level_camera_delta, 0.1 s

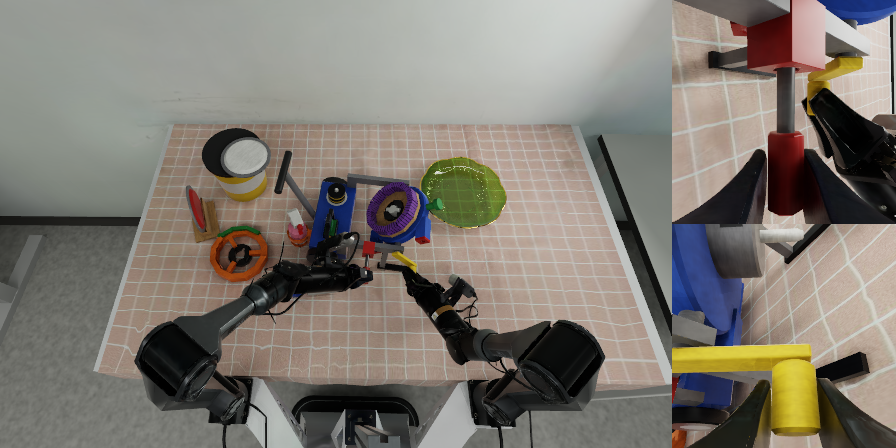R 171 874 316, -36 42 83, 64 76 -10, 24. L 51 825 294, 77 60 22, 63 -77 -11, 18. Camera 947, -2 88 47, 100 2 0

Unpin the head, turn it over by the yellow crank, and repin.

R482509504500500501476 L500500500500500500482
